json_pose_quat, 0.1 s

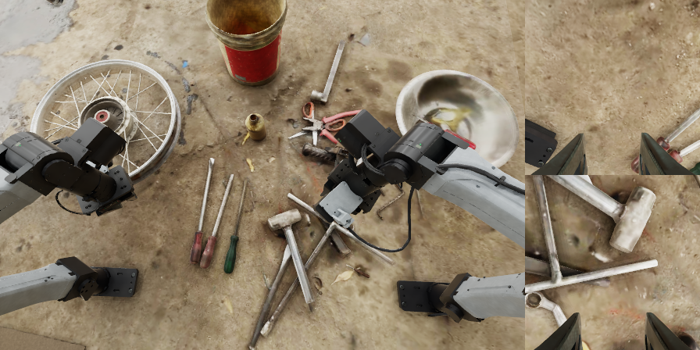R 208 -147 157, -15 33 -93, 66 73 16, 40. L 193 337 143, -2 0 -100, 57 -82 -1, 35. Camera 72 -3 722, 32 3 -95, 4 -100 -2
{"right": {"position": [0.208, -0.147, 0.157], "rotation": [0.128, -0.340, -0.922, -0.133], "gripper": 0.040}, "left": {"position": [0.193, 0.337, 0.143], "rotation": [0.005, -0.954, -0.300, 0.008], "gripper": 0.035}}

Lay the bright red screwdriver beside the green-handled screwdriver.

{"right": {"position": [0.254, -0.225, 0.160], "rotation": [0.068, -0.492, -0.859, -0.120], "gripper": 0.041}, "left": {"position": [0.193, 0.336, 0.143], "rotation": [0.005, -0.954, -0.300, 0.009], "gripper": 0.036}}
